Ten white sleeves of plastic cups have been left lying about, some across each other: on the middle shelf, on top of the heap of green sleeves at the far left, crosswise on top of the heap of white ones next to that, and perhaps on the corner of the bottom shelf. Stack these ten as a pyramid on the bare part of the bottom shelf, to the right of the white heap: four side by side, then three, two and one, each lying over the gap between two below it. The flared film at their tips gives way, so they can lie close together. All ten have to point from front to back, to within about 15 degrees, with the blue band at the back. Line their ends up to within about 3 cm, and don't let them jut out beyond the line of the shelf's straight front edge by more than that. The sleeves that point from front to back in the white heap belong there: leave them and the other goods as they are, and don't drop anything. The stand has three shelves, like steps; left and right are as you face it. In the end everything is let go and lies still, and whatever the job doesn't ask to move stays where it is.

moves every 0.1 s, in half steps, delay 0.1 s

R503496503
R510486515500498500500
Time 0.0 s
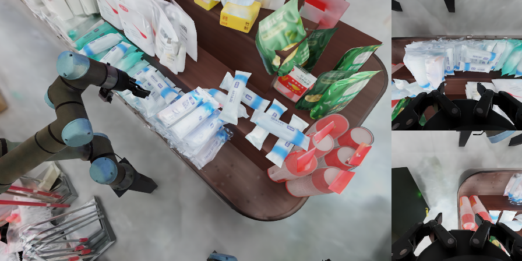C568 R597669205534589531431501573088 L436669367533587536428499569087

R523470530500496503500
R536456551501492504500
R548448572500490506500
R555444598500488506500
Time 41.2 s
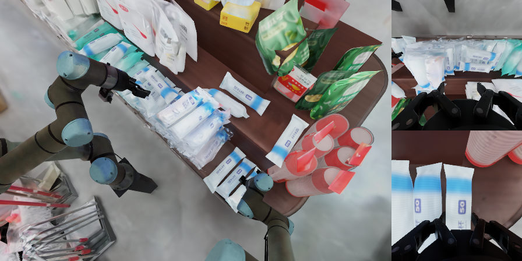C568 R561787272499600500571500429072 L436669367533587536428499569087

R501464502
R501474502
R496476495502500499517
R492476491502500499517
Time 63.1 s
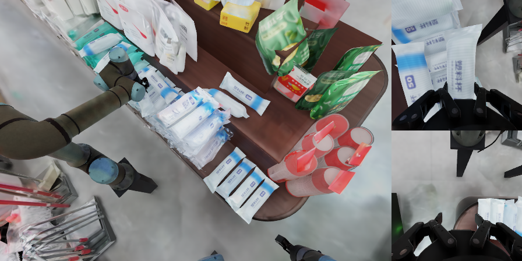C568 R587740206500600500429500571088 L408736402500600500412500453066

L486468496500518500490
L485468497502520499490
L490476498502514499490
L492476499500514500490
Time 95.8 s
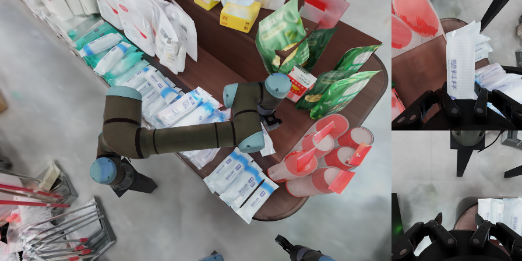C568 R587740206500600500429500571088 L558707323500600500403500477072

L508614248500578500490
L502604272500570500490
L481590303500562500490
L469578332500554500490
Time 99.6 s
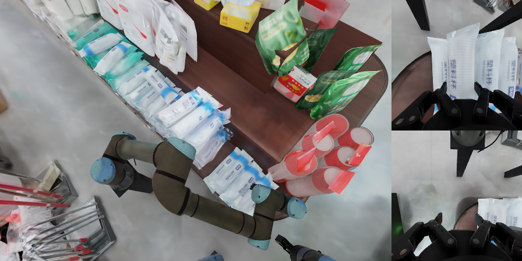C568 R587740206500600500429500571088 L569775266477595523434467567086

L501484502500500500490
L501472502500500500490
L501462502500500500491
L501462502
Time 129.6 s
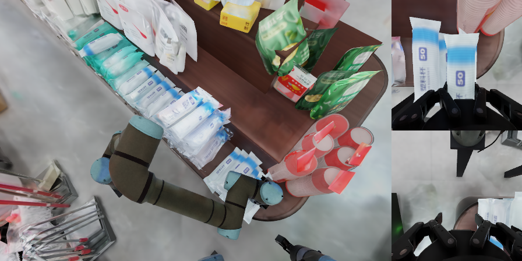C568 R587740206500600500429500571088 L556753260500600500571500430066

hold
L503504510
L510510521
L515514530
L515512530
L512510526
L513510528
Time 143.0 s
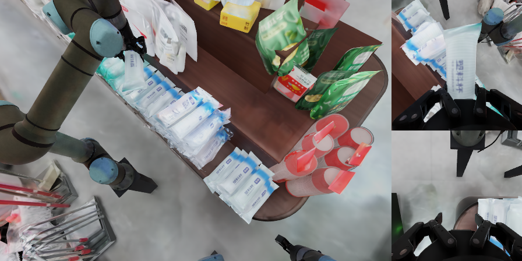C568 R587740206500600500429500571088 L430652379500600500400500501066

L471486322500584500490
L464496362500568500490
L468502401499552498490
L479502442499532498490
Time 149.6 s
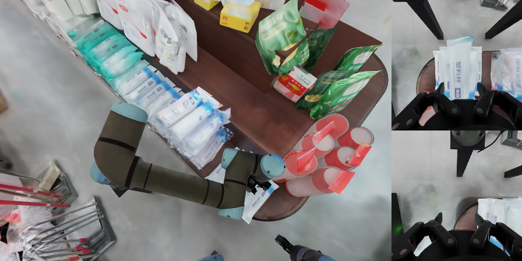C568 R587740206500600500429500571088 L553730279499600500429499571088

L354264385
L384322417
L414382452
L467462486
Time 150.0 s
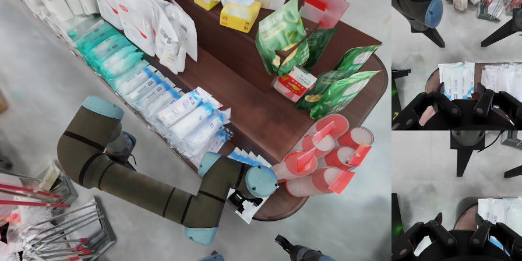C568 R587740206500600500429500571088 L534700264499600500429500571088

L474468488
hold
hold
hold
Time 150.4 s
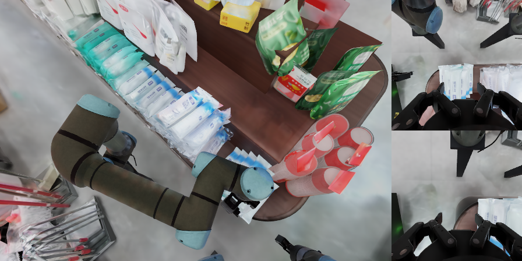C568 R587740206500600500429500571088 L530695263500600500429500571088

hold
hold
hold
hold
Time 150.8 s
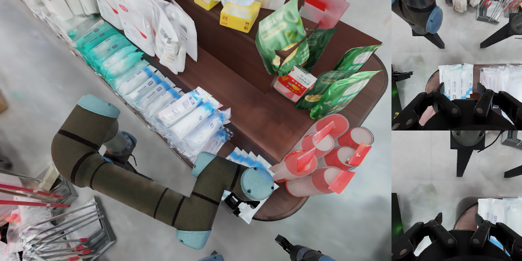C568 R587740206500600500429500571088 L530695263499600500429500571088

hold
hold
hold
hold
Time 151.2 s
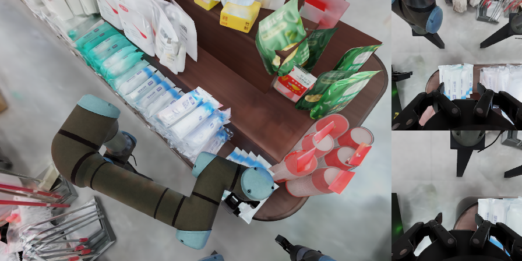C568 R587740206500600500429500571088 L530695263499600500429500571088

hold
hold
hold
hold
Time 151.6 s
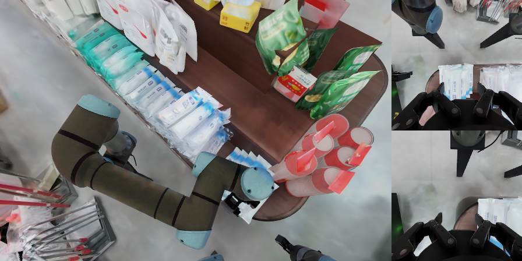C568 R587740206500600500429500571088 L530695263499600500429500571088

done
